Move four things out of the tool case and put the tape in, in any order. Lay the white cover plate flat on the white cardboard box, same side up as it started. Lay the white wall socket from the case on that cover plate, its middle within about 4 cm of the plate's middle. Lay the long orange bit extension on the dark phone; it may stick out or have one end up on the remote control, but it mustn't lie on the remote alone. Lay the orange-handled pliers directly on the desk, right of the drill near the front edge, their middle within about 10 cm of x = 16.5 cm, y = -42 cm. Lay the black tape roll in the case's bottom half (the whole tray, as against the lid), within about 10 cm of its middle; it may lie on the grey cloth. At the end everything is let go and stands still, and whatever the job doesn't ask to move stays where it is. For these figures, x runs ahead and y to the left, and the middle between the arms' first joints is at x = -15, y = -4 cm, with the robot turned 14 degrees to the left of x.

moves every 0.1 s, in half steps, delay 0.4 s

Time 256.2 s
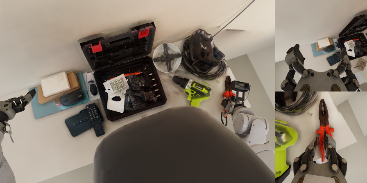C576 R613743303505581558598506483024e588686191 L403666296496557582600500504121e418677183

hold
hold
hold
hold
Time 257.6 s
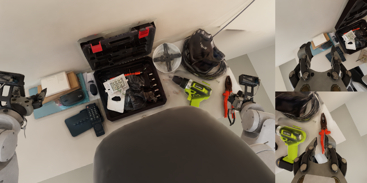C576 R614728304506580559598505483024e591686192 L417676299504568573599508487062e411670183

L551540512484520510500e486482544
L547534511485518508500e483476539
L543534510484518510500
L551538512484520510500
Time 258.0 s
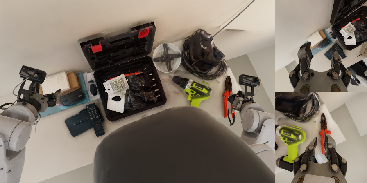C576 R614728304506580559598505483024e591686192 L426683301508576565596513474061e406665189

L549534512487516506500e497490547
L548534513487516508500e497482549
L548538513484520512500
L547532511487518508500
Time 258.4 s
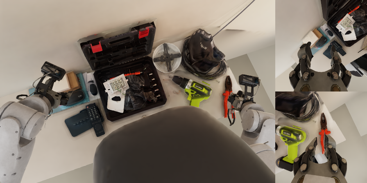C576 R614728304506580559598505483024e591686192 L435691302511583554590515459061e405663197

L546532513487516508500
L550540514484520510500e511482563
L551534512487518508500e504472558
L542534512486516510500
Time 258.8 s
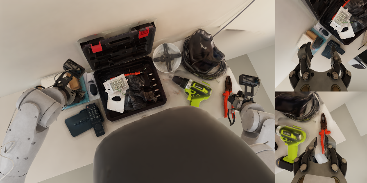C576 R614728304506580559598505483024e591686192 L446699304512589544583515447061e406662208

L553540513484520510500
L547534511485518508500e521484557
L542534514484518510500e522474562
L542538520483520513500
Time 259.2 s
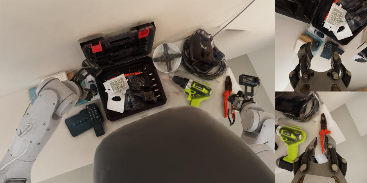C576 R614728304506580559598505483024e591686192 L455706307511594533575514435061e409660219

L538530512487516508500
L537532514487516506500
L536540518487516508500e538470558
L543540518487516508500e542464560
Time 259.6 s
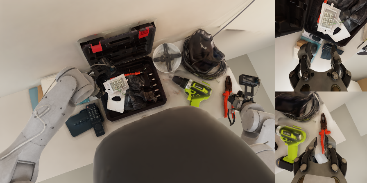C576 R614728304506580559598505483024e591686192 L464714309508597521565511424061e415658231

L513518513493508508500
L511516512494506504500
L515522513492508504500e527476532
L519522512492508504500e529468535
